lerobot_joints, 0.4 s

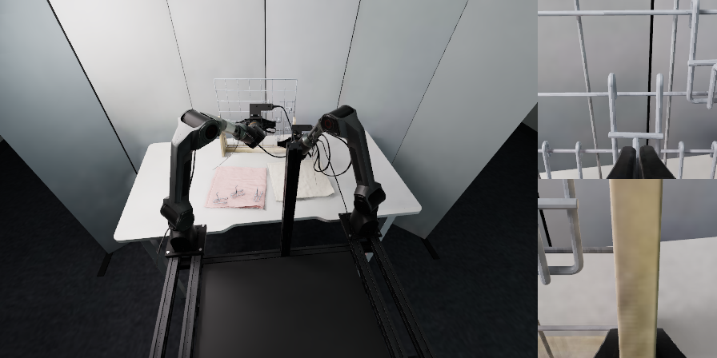R joints 34 124 -57 56 -47 -27, 474 -148 88, 91 -11 -41, -11 -99 1, 11. L joints -47 113 -68 -65 -45 46, 458 29 228, 97 -10 -23, -10 -99 0, 2. Camera -487 81 780, 71 -8 -70, -11 -99 0
{"right_j1.pos": 34.2, "right_j2.pos": 123.8, "right_j3.pos": -57.3, "right_j4.pos": 55.6, "right_j5.pos": -46.9, "right_j6.pos": -26.8, "right_grip.pos": 11, "left_j1.pos": -46.6, "left_j2.pos": 112.5, "left_j3.pos": -67.9, "left_j4.pos": -65.2, "left_j5.pos": -45.2, "left_j6.pos": 45.6, "left_grip.pos": 2}

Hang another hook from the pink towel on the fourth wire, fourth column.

{"right_j1.pos": 34.5, "right_j2.pos": 123.7, "right_j3.pos": -57.2, "right_j4.pos": 55.7, "right_j5.pos": -46.9, "right_j6.pos": -26.7, "right_grip.pos": 0, "left_j1.pos": -46.2, "left_j2.pos": 113.9, "left_j3.pos": -69.4, "left_j4.pos": -65.9, "left_j5.pos": -46.6, "left_j6.pos": 46.9, "left_grip.pos": 0}
